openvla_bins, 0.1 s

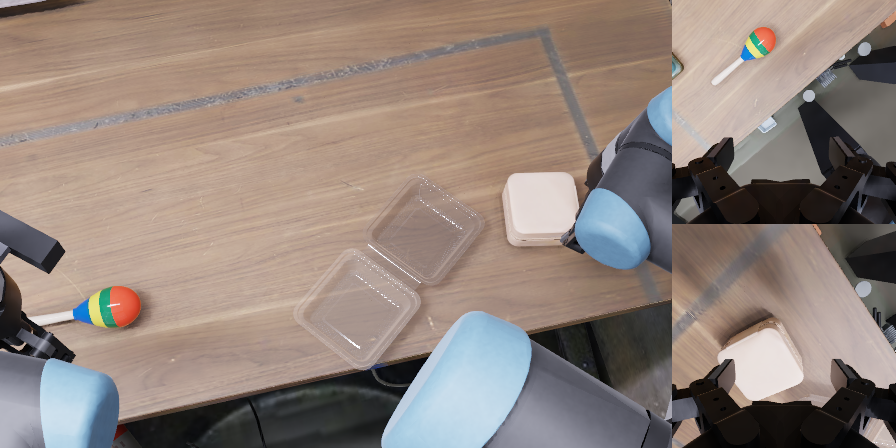R 324 -15 1121, -11 32 94, -45 83 -34, 85. L -320 122 863, -1 42 91, 88 43 -19, 85. Camera 1138, 0 -42 -91

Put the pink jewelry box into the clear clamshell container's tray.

131 129 131 128 130 135 255 128 128 128 128 128 128 255
